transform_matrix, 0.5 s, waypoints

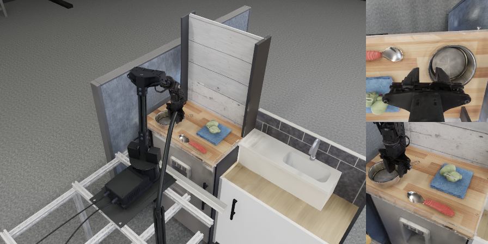R 265 95 53, 0 0 -100, 8 100 0, 34. Camera -513 -596 902, 59 49 -64, 64 -77 0
matrix: -0.997 0.077 0.005 0.265 0.077 0.997 0.000 0.095 -0.005 0.001 -1.000 0.053; gripper: 0.034

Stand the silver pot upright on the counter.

matrix: -0.997 0.081 0.003 0.267 0.081 0.997 -0.003 0.099 -0.003 -0.003 -1.000 0.027
